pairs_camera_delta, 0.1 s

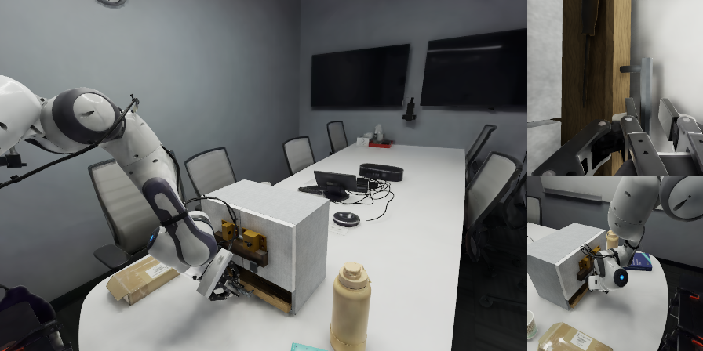R -87 387 866, 65 62 44, -47 79 -40, 29. Camera 664, -3 -95 -30

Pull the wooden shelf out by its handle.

position x=+0 y=+1 z=+1 rotation rx=+0.1 ry=+0.1 rz=+0.0 grip=-1
